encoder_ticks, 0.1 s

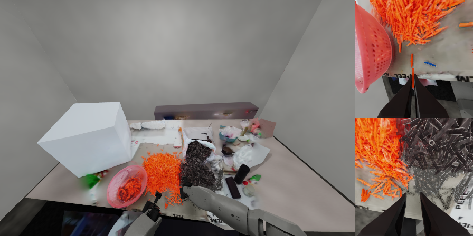R joints -26 -20 72 73 -91 -30 -53, 464 6 69, 23 2 -97, 11 -99 0, 30. L joints -7 33 -39 -87 32 48 -40, 390 286 61, 42 37 -83, -29 -81 -51, 4. Torso joints -52. Base. Camera 151 61 1015, 83 1 -56, -1 -100 -2
1750,1816,2868,2880,1007,1707,1449,30,1971,2422,1606,1059,2417,2590,1588,4,-52,0,0,2048

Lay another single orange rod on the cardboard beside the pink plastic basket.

1746,1834,2871,2860,1012,1707,1455,30,1974,2434,1608,1068,2417,2580,1601,0,-52,0,0,2048
